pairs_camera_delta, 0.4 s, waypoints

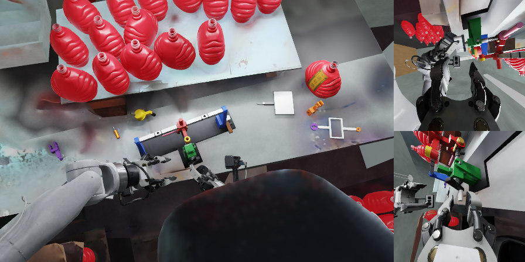R -6 127 996, -72 -54 44, 46 10 88, 28. L -81 110 913, 76 -5 64, -22 -95 19, 43. Camera 1042, 0 -32 -95

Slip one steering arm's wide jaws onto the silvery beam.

R: position x=+26 y=+16 z=-29 rotation rx=-0.2 ry=+0.1 rz=-0.2 grip=+1 | L: position x=-90 y=-18 z=+13 rotation rx=+5.7 ry=-9.8 rz=+17.5 grip=+1
